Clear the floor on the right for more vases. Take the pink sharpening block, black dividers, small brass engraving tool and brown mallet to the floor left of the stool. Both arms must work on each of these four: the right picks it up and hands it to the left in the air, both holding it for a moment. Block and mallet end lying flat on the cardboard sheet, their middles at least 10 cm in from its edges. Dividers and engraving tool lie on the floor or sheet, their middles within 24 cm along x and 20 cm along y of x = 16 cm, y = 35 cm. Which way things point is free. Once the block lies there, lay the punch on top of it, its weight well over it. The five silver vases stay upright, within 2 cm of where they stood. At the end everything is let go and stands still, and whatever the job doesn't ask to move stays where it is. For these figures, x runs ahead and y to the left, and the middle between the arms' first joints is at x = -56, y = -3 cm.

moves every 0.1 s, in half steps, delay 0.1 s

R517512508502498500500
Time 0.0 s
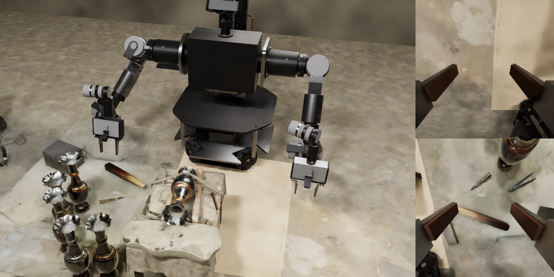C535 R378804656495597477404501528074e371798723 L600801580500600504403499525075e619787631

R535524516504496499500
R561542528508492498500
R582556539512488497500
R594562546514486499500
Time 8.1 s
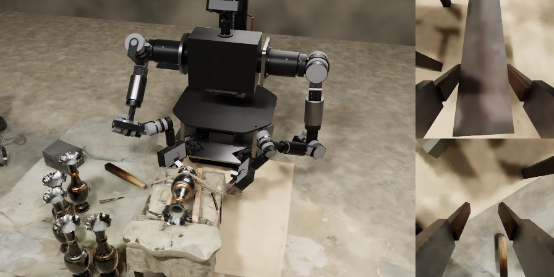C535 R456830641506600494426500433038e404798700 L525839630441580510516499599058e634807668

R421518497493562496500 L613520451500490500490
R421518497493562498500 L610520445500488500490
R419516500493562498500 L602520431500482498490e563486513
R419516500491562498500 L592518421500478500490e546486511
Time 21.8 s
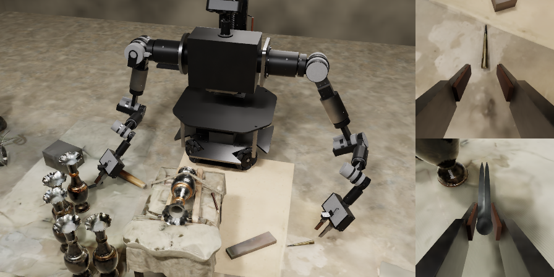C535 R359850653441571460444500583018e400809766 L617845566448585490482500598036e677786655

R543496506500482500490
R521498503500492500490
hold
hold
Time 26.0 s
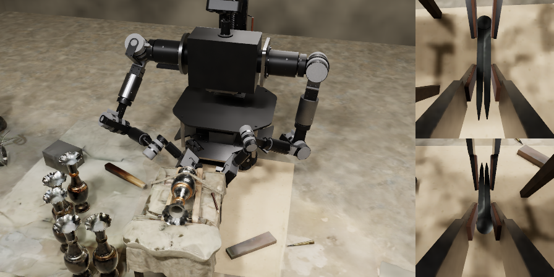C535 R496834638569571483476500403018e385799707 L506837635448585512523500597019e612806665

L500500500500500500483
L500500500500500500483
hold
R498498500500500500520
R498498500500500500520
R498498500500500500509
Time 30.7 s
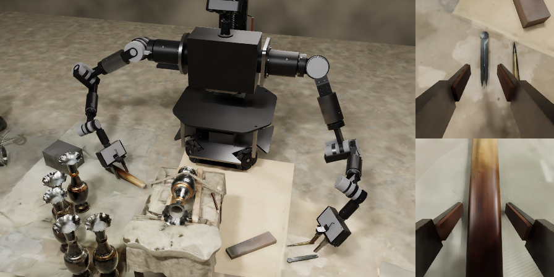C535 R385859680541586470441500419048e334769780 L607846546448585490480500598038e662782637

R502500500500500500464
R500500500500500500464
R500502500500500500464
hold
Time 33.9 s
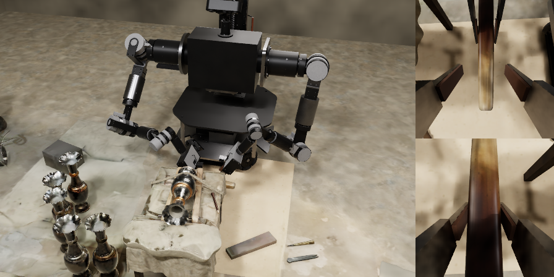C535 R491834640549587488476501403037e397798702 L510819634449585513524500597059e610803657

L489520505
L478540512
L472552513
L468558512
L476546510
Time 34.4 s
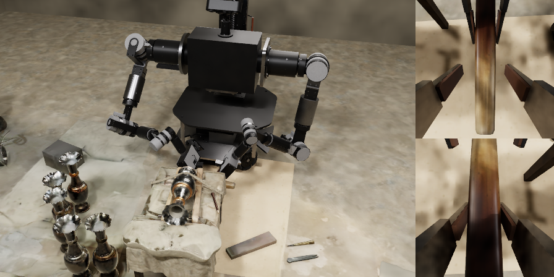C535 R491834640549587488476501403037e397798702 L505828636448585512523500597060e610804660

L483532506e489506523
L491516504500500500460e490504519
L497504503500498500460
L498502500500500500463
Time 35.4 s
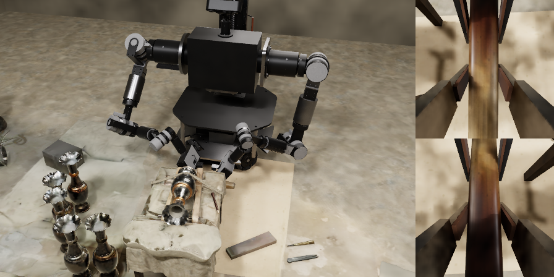C535 R491834639549587488476501403041e397798702 L502834637449585512523500597036e608805664

R498500500500500500512
R498498500
R486480503 L525502494
R473464507 L550504487500498500490
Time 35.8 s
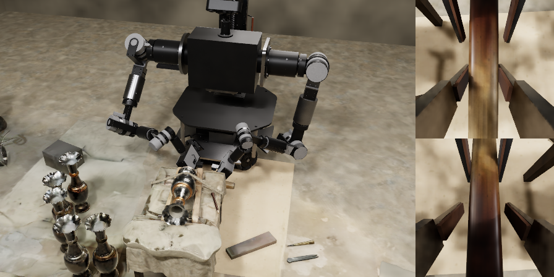C535 R491833640549586488476501403058e396798702 L503834637449585512523500597036e610805664

R445460512 L583514477502494500490
R422458518 L606524469502490500490
R429472514 L612530463502488500490
R445486510 L614534461502486500490
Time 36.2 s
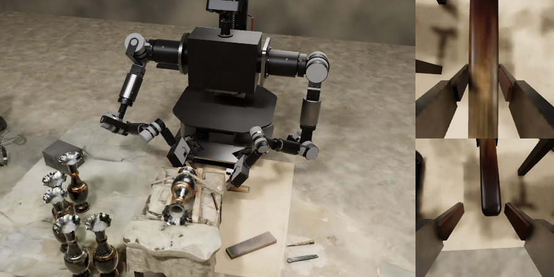C535 R479824643549586489476501403058e388797703 L522838631448585510518499598036e625807666

R471494507 L613534457502484500490
R492500502 L612532455502484500490
L611530451502482500490
L611528451502480500490
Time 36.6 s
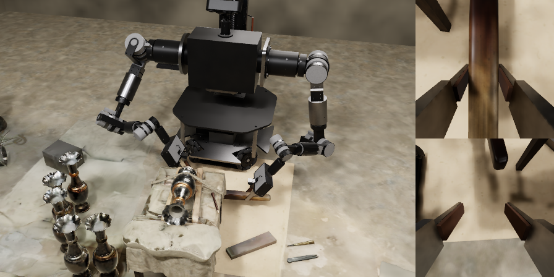C535 R473823644549586488476501403058e383797705 L546845621447585505505498600035e645806672

L599522434500468498490
L582518417498456499490
L520512415498452499490
L464506414498452499490
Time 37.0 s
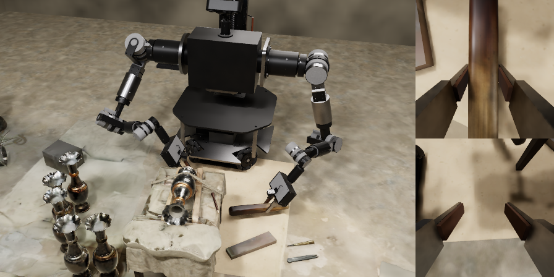C535 R473823644549586488476501403058e383797705 L564849605448585489477498597035e653805678

L459510442496470501490
L472520470498484500490
L484524485500492500490
L492524494
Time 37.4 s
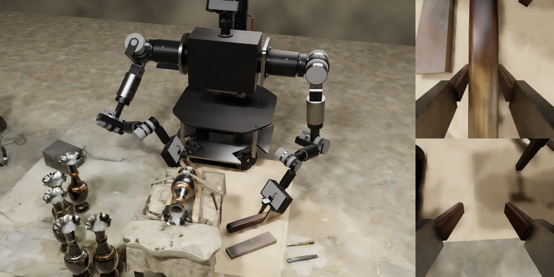C535 R473823644549586488476501403058e383797705 L558853594452585477457500590035e640809679

L497524497500498500490
L498522499e488504509
L498514500500500500520
L500504498500500500520
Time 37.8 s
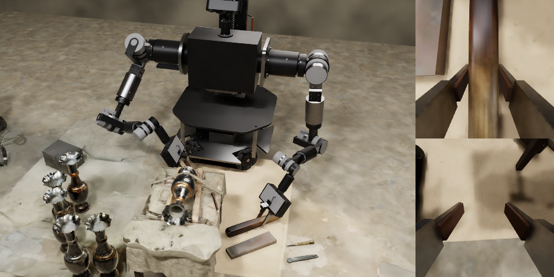C535 R473823644549586488476501403058e383797705 L557857593452585477456500590039e638809680

L502502500500500500512
hold
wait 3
L507474502500502498500
L514450507501504498500
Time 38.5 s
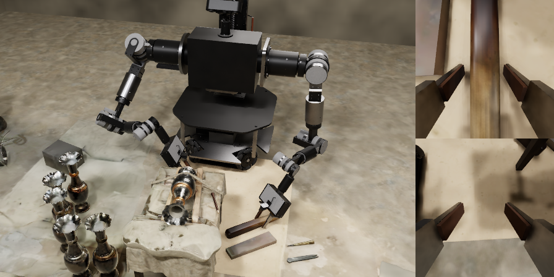C535 R473823644549586488476501403058e383797705 L557857593452585477456500590055e638809678

L498416499503516495471
L481388488502526491471
L462382472501534489490
L446382464501540487500
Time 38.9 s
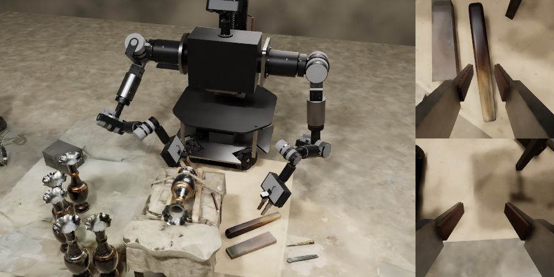C535 R473823644549586488476501403058e383797705 L555837593455588487471499596030e637804663

L438390460498548484500
L436398458498556482500
L440410457495558481500
L442422457491560480500
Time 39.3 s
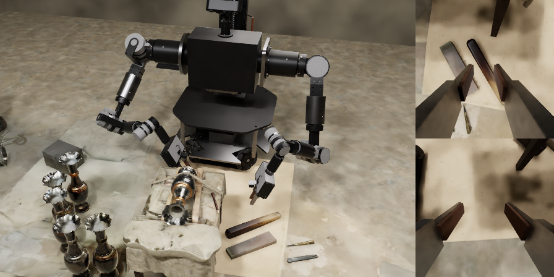C535 R473823644549586488476501403058e383797705 L543816586465594503511501599028e624787631

L446428456489560480500
L445428454487560483500
L443424453483560484500
L441424453482560486500
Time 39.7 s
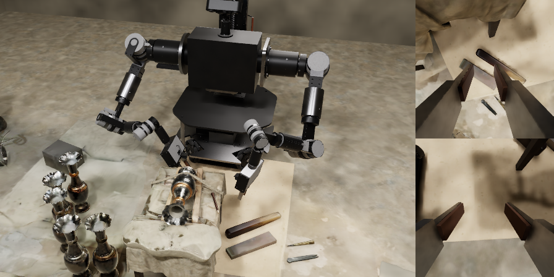C535 R473823644549586488476501403058e383797705 L531800576483598507556504583028e608763611

L432422453481560488500
L426418451479560489500
L427426455479556491500
L423428457480552495500
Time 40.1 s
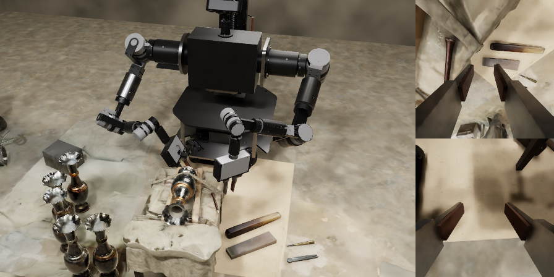C535 R473823644549586488476501403058e383797705 L516784566493600498588507547028e591739605

L443448469485538498500
L465466482492524500500e460472512
L483484490496512499500e476492510
L494496500
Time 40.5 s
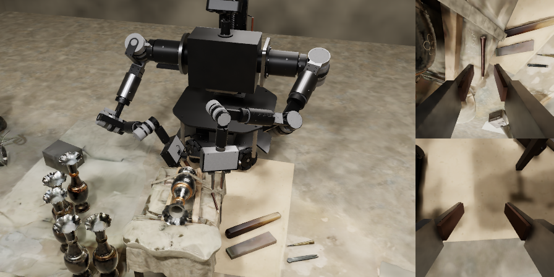C535 R473823644549586488476501403058e383797705 L506775560494599490597508522028e580727606

hold
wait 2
L501528496
L501558489500502500500
L499566490
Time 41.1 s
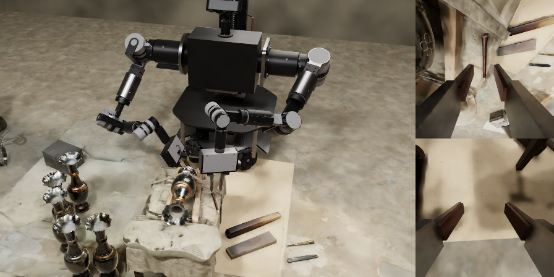C535 R473823644549586488476501403058e383797705 L505779559494599489597508521028e580728606

L499564494
L499548496
L500532498
L500516500500500500472e494516508
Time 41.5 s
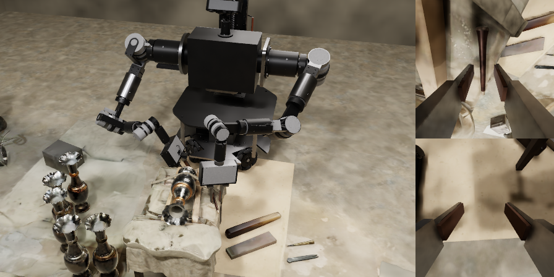C535 R473823644549586488476501403058e383797705 L505790557494599490597508521028e580734608

L500506500500500500472e494512508
L498502500500500500490
L498500500500502500490
L499500502500502500490
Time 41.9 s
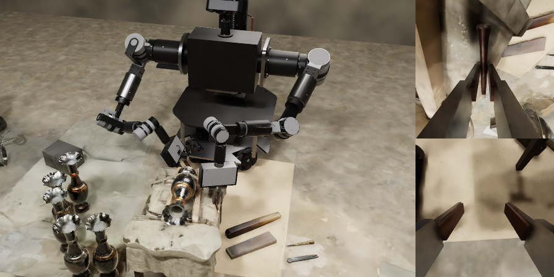C535 R473823644549586488476501403058e383797705 L505792557494599489597508521011e579736609

hold
hold
hold
L512482489
L521464478
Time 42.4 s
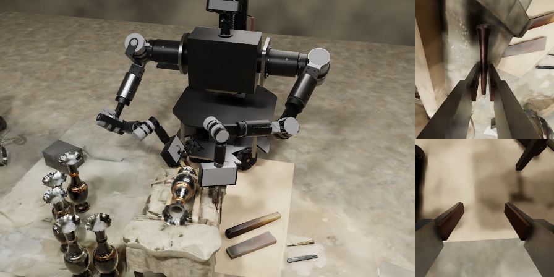C535 R473823644549586488476501403058e383797705 L505791557494599489598508520011e580735608

L557464473501484496490
L593472475502470491490
L594508480502456493490
L587540486502442493490
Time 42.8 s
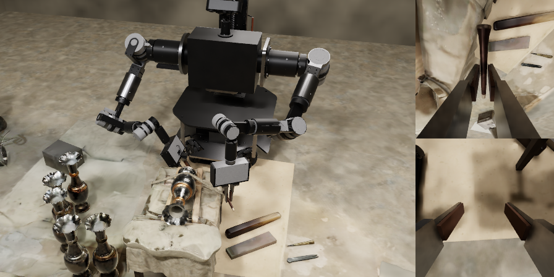C535 R473823644549586488476501403058e383797705 L520786552500600490593504537011e586734605

L566562500503438495490
L545578507503436497490
L534586514502436500490
L529588515500436500490
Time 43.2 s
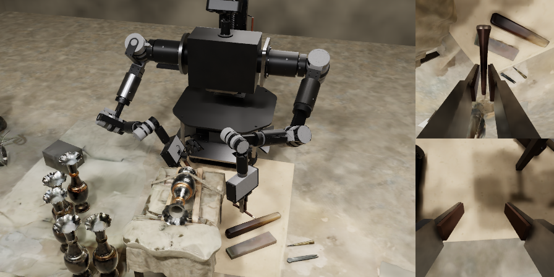C535 R473823644549586488476501403058e383797705 L533800552507600494564500577011e592745607

L525592516502436500490
L521594519502438500490
L521596519500438500490
L521600519500436500490
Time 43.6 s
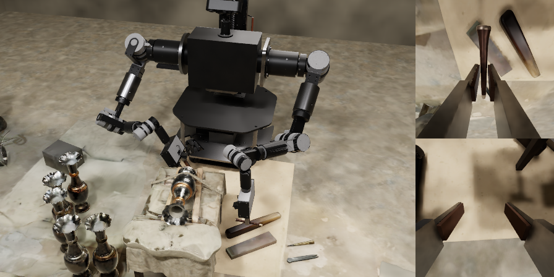C535 R473823644549586488476501403058e383797705 L538820555509600498518500598011e593758612

L519604520500436500490
L519608520502438500490
L515588517502454500490
L509564512500470500490e506516509
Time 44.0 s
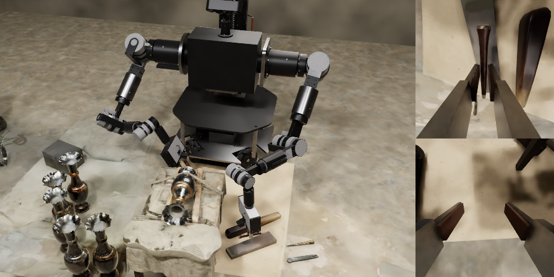C535 R473823644549586488476501403058e383797705 L543843559508600502470500595011e593768618

L506544507500482500490e508506500
L507530502500490500490
L502524501
L502524501500496500490
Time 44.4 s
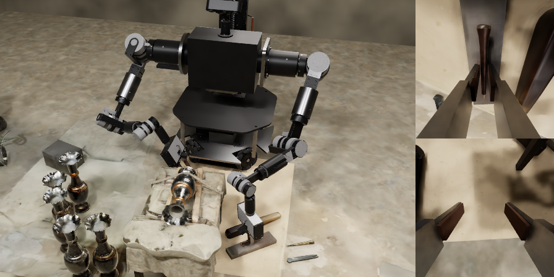C535 R473823644549586488476501403058e383797705 L544852560508600503458500591011e594770620

L500514500500498500520
L500504500500500500520
L500500500500500500508
hold
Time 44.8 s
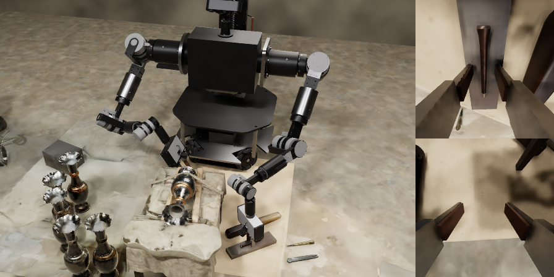C535 R473823644549586488476501403058e383797705 L544855560508600504457500590030e594770620

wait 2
L498476499
L496454499
L495434497
L495418495
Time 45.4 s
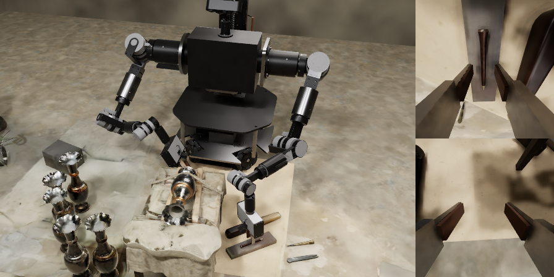C535 R473823644549586488476501403058e383797705 L543847560508600504457500590030e594769619

L492430494
L495444495
L498470499e507486488
L498494499e506492492
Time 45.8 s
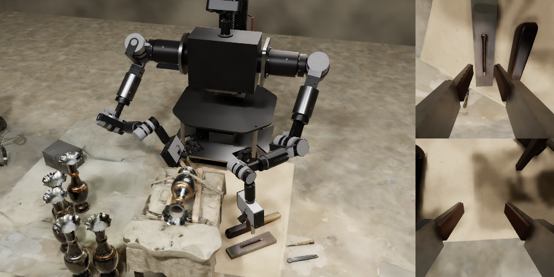C535 R473823644549586488476501403058e383797705 L542834560508600504457500590030e595766617

hold
hold
hold
hold
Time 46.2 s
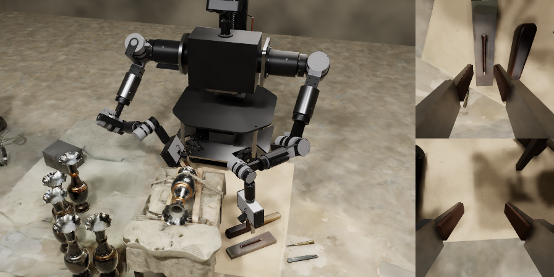C535 R473823644549586488476501403058e383797705 L542833559508600504457500590030e596766616

hold
hold
hold
hold
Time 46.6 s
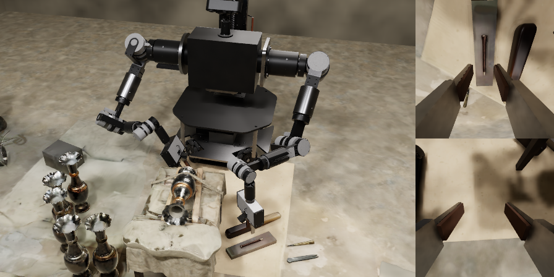C535 R473823644549586488476501403058e383797705 L542833559508600504457500590030e596766616

hold
hold
hold
hold
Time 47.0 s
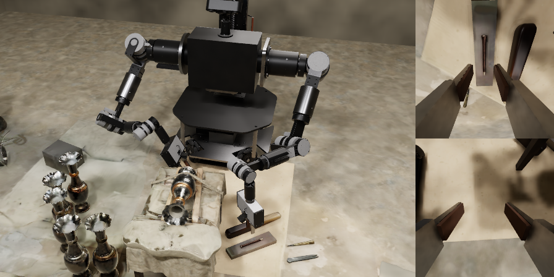C535 R473823644549586488476501403058e383797705 L542833559508600504457500590030e596766616

hold
hold
hold
hold
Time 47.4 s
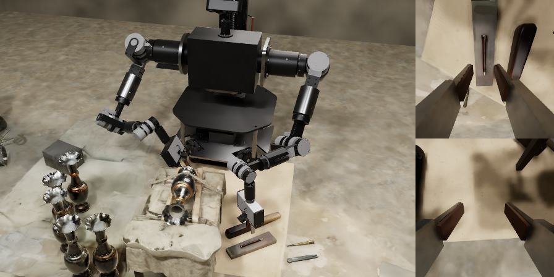C535 R473823644549586488476501403058e383797705 L542833559508600504457500590030e596766616

done
